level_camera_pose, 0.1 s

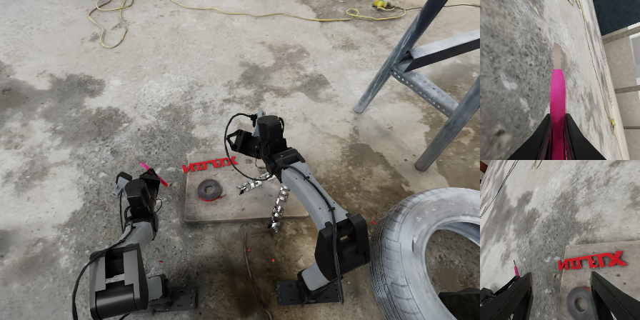R -7 718 531, -60 50 62, 73 65 19, 55. L -308 843 477, -15 34 93, 34 -87 37, 13. Camera 949, 1 85 53, 100 -1 0
R498680383440550562573565519055 L423711369485534593534413537013

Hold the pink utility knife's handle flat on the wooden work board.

R488683384426542553559578521045 L431711372497526597519405526006
